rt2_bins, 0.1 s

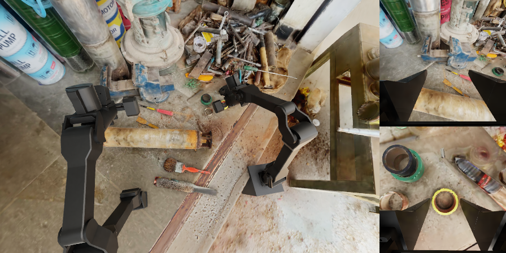R 424 -194 19, 33 8 -94, 26 -96 1, 62. L 355 305 279, 77 0 -64, 0 -100 1, 86. Camera 37 90 766, 35 -8 -93, -15 -99 3

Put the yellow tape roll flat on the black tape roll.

0 128 128 128 128 128 128 187 128 128 128 128 128 128 1
